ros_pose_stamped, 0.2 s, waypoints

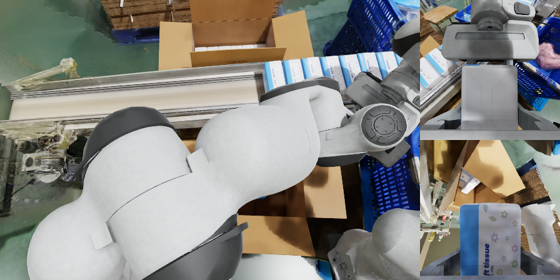R 341 -338 175, -62 69 -37, -74 -67 0, 48. L 301 -293 216, 29 -32 -91, -75 -67 0, 47. Camera 49 80 906, 35 1 -94, -4 -100 -3
right_pose: {position: {x: 0.3409, y: -0.3379, z: 0.1751}, orientation: {x: -0.755, y: 0.338, z: 0.514, w: 0.228}}
right_gripper: {position: 0.0480}
left_pose: {position: {x: 0.3011, y: -0.2935, z: 0.2157}, orientation: {x: 0.890, y: -0.400, z: 0.199, w: 0.088}}
left_gripper: {position: 0.0470}

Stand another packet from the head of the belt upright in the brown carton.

right_pose: {position: {x: 0.3404, y: -0.3377, z: 0.1750}, orientation: {x: -0.754, y: 0.337, z: 0.515, w: 0.229}}
right_gripper: {position: 0.0780}
left_pose: {position: {x: 0.3012, y: -0.2944, z: 0.2162}, orientation: {x: 0.890, y: -0.400, z: 0.199, w: 0.088}}
left_gripper: {position: 0.0443}
